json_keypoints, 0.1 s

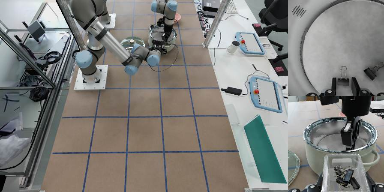R 549 -188 148, 20 87 -46, 97 -22 0, 64. L 621 -32 79, -6 -8 -99, 62 78 -10, 28. Camera 429 -1113 1015, 0 48 -88, 100 0 0
{"right": {"points": [525.3, -292.0, 203.5, 508.4, -178.7, 148.3, 590.2, -197.5, 148.4]}, "left": {"points": [628.6, -21.7, 198.4, 635.9, -12.9, 76.5, 606.1, -50.3, 81.5]}}

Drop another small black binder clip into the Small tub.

{"right": {"points": [525.4, -291.9, 203.7, 528.0, -183.1, 148.6, 571.0, -193.0, 148.6]}, "left": {"points": [628.2, -21.9, 189.7, 634.9, -12.9, 67.8, 605.1, -50.2, 72.9]}}
